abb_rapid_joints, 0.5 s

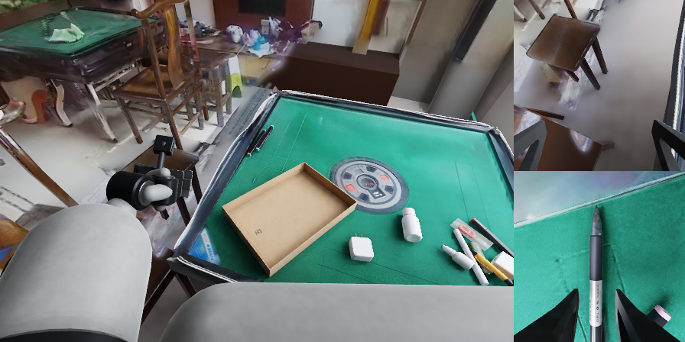R joints 3 105 -32 -101 -49 -54 -19, 190 -444 28, -27 21 -94, 59 81 1, 30. L joints 15 41 8 -131 39 55 19, 519 311 104, 74 14 -66, 1 -98 -20, 89. Torso joints 636. Base. Camera 59 57 605, 70 2 -72, 2 -100 -1
T_ROB_R: MoveAbsJ [3.2,104.7,-31.8,-101.4,-49.1,-54.4,-19.0], vmax, fine, tool0;
T_ROB_R: g_MoveTo 30.0;
T_ROB_L: MoveAbsJ [14.7,40.7,7.7,-130.7,38.6,55.3,19.2], vmax, fine, tool0;
T_ROB_L: g_MoveTo 89.3;
Set_torso [636.4];
Set_base [0.0,0.0,0.0];

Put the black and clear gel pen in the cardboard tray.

T_ROB_R: MoveAbsJ [4.1,103.2,-31.1,-100.5,-49.8,-54.4,-19.0], vmax, fine, tool0;
T_ROB_R: g_MoveTo 29.7;
